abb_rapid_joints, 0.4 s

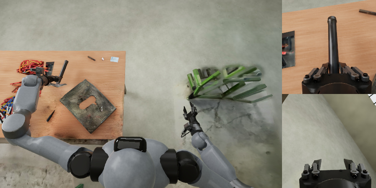R joints -122 33 46 127 1 -15 9, 384 -350 72, 90 5 -43, 38 -56 73, 58. L joints 148 20 -89 -54 -82 27 28, 604 618 75, 56 -9 -82, -16 -99 0, 27. Camera 28 -38 1190, 37 2 -93, 1 -100 -2
T_ROB_R: MoveAbsJ [-121.6,32.9,45.8,126.7,1.1,-14.5,9.2], vmax, fine, tool0;
T_ROB_R: g_MoveTo 57.8;
T_ROB_L: MoveAbsJ [148.1,20.0,-89.2,-54.1,-82.1,27.4,27.7], vmax, fine, tool0;
T_ROB_L: g_MoveTo 27.1;

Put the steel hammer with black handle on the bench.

T_ROB_R: MoveAbsJ [-115.8,30.9,36.9,124.9,-4.7,-14.6,12.8], vmax, fine, tool0;
T_ROB_R: g_MoveTo 57.6;
T_ROB_L: MoveAbsJ [157.2,27.5,-90.2,-41.7,-88.8,23.8,28.1], vmax, fine, tool0;
T_ROB_L: g_MoveTo 0.0;
